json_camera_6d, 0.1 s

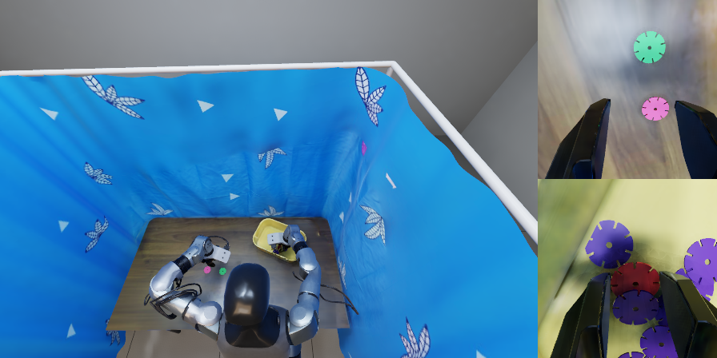R 56 335 1084, -29 63 72, -6 -77 64, 30. L -236 362 978, 12 66 74, -27 74 -62, 40. Camera 1075, -2 -64 -77
{"right": {"position": [0.056, 0.335, 1.084], "rotation": [-0.955, -0.138, -0.263, -0.065, -0.767, 0.638], "gripper": 0.030}, "left": {"position": [-0.236, 0.362, 0.978], "rotation": [0.954, 0.127, -0.270, -0.273, 0.738, -0.617], "gripper": 0.040}}

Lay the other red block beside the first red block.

{"right": {"position": [0.048, 0.335, 1.085], "rotation": [-0.900, -0.318, -0.298, 0.056, -0.763, 0.644], "gripper": 0.025}, "left": {"position": [-0.236, 0.362, 0.978], "rotation": [0.955, 0.126, -0.270, -0.272, 0.738, -0.617], "gripper": 0.040}}
